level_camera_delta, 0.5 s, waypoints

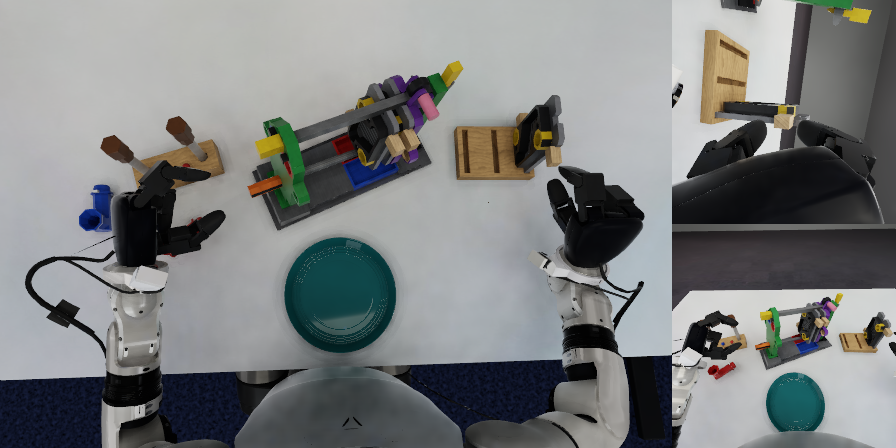R 323 560 182, -23 27 94, -12 -96 25, 29, tips -13 62 125, -13 100 122, -48 41 56. L -153 504 137, 83 30 47, -18 -65 74, 44, tips 11 50 125, 12 103 132, 47 35 55. Camera 692, 1 98 20, 100 -1 0

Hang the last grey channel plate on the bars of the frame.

R495506525500500500506t500500500i500500500 L500500500500500500505t500501500i500499500
